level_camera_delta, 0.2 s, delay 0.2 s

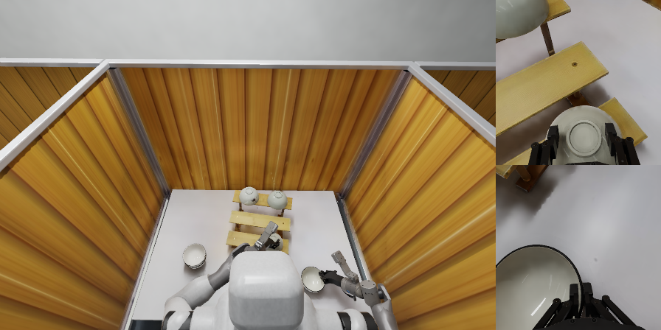R 364 1162 378, -47 71 53, 85 19 49, 6. L 130 1065 517, 50 59 64, 79 0 -62, 53. Camera 1219, 0 72 69, 100 0 0

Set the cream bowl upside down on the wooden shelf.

R500488499499500500494 L501486499500500500501
